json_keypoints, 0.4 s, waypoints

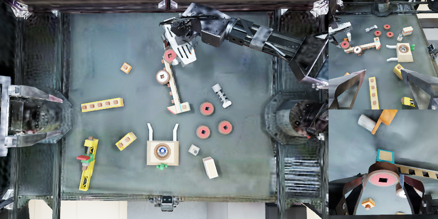R 223 -10 75, -9 20 -97, -90 -44 0, 51. L 0 252 307, -1 -78 -62, -100 2 0, 60. Camera -1 1 700, 4 2 -100, 1 -100 -2
{"right": {"points": [233.9, -34.2, 192.4, 254.4, 5.6, 75.6, 190.6, -25.2, 75.3]}, "left": {"points": [1.7, 345.8, 381.7, -40.1, 252.8, 306.8, 40.0, 251.2, 306.9]}}

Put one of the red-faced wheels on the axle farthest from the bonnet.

{"right": {"points": [233.0, -38.8, 175.5, 237.5, -12.7, 57.5, 210.5, -25.8, 57.4]}, "left": {"points": [1.7, 345.7, 381.7, -40.2, 252.8, 306.7, 40.3, 251.2, 306.8]}}
